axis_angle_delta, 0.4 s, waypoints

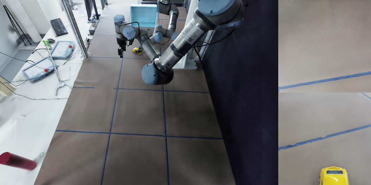R 453 -105 28, 66 -25 -71, -35 -93 0, 44. L 562 161 194, 0 0 -100, 19 98 0, 87. Camera 388 1143 1012, 2 -58 -81, -100 -4 0

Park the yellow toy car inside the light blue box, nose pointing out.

right position: 0.1 0.0 2.4; rotation: 0.04 0.17 -0.99 9.4; gripper: 0.4
left position: 0.0 0.1 0.1; rotation: -0.41 -0.46 0.79 0.1; gripper: 8.7
